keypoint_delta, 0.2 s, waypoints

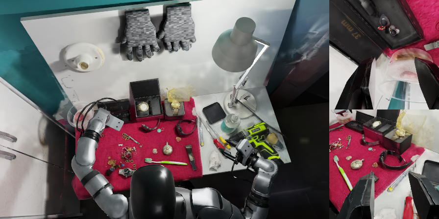R 216 898 213, -73 37 58, 64 7 76, 37. L -297 1005 370, -23 92 32, -45 19 -87, 44. Camera 1089, -2 93 38, 100 2 0

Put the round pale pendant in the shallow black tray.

R480533522492499479479509476 L500500500498501496502499504
